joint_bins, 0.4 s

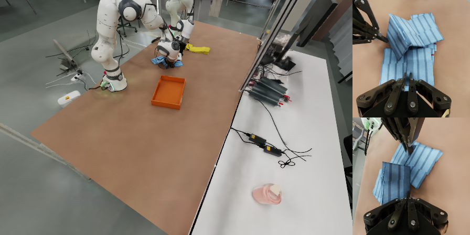R joints 24 25 27 -133 43 149 -72, 247 -71 23, -37 36 -86, 91 -4 -41, 0. L joints -29 20 -26 -139 -27 160 103, 260 87 30, -21 -27 -94, -78 63 0, 12. Camera 873 -1142 877, -24 53 -81, 88 48 5

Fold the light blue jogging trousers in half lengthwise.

128 128 128 128 128 128 128 1 126 128 129 128 129 127 126 1
